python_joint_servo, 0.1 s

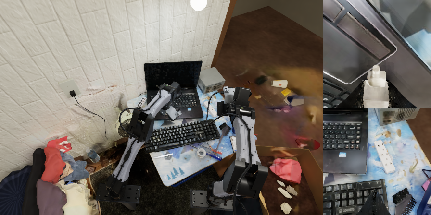R joints -9 84 77 -42 -12 -13, 399 -259 231, 66 10 -74, 13 -99 -2, 0. L joints -26 147 135 -75 -13 101, 473 45 37, 15 18 -97, -80 60 -1, 21. Camera -151 10 989, 57 4 -82, 7 -100 0
right.servo_j([-0.157, 1.463, 1.345, -0.740, -0.210, -0.219])
right.gripper.move(0.000)
left.servo_j([-0.454, 2.562, 2.360, -1.311, -0.228, 1.756])
left.gripper.move(0.021)

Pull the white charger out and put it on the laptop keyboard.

right.servo_j([-0.152, 1.459, 1.351, -0.766, -0.200, -0.224])
left.servo_j([-0.450, 2.592, 2.358, -1.406, -0.227, 1.760])
left.gripper.move(0.000)
